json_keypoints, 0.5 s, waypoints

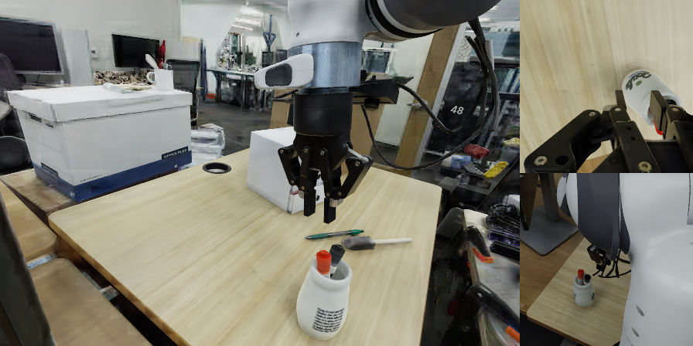R 406 253 150, -18 3 -98, -95 25 18, 29. Camera 323 600 345, 44 -81 -39, -85 -51 10
{"arm": {"points": [427.8, 250.0, 267.8, 429.7, 247.1, 145.4, 383.0, 259.1, 154.2]}}

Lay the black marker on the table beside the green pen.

{"arm": {"points": [388.2, 261.9, 293.5, 403.3, 305.1, 179.3, 348.9, 304.7, 185.1]}}
